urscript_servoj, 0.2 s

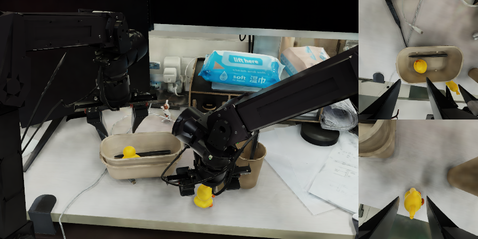R joints 56 103 64 -33 16 40, 249 -11 35, 36 10 -93, 24 -97 -1, 51. L joints -22 101 86 -68 -4 -37, 333 178 127, 10 2 -99, 24 -97 1, 53. Camera -342 14 610, 83 4 -55, 5 -100 0
servoj([0.9775, 1.7910, 1.1123, -0.5740, 0.2777, 0.6927]) # right
rq_move(104) # right
servoj([-0.3890, 1.7660, 1.5078, -1.1867, -0.0734, -0.6419]) # left
rq_move(100) # left

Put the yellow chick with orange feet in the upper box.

servoj([0.9800, 1.7984, 1.1116, -0.5667, 0.2880, 0.6845]) # right
rq_move(231) # right
servoj([-0.3221, 1.7475, 1.5796, -1.2794, -0.0672, -0.6162]) # left
rq_move(96) # left
